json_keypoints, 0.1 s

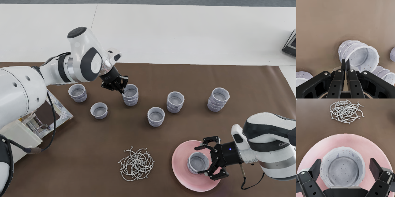R 363 -183 59, -1 76 -65, 100 -2 -4, 88. L 679 124 80, 1 -33 -94, -1 -94 33, 5. Camera 151 16 792, 56 -2 -83, 0 -100 2
{"right": {"points": [364.1, -273.5, 136.9, 309.2, -181.4, 60.6, 417.5, -183.8, 56.6]}, "left": {"points": [677.5, 164.0, 193.4, 678.7, 112.5, 84.4, 678.8, 136.1, 76.1]}}

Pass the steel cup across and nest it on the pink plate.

{"right": {"points": [367.0, -275.3, 186.1, 311.9, -184.2, 108.7, 420.2, -186.9, 104.3]}, "left": {"points": [676.9, 164.9, 212.8, 677.0, 116.7, 102.4, 676.9, 135.7, 96.0]}}
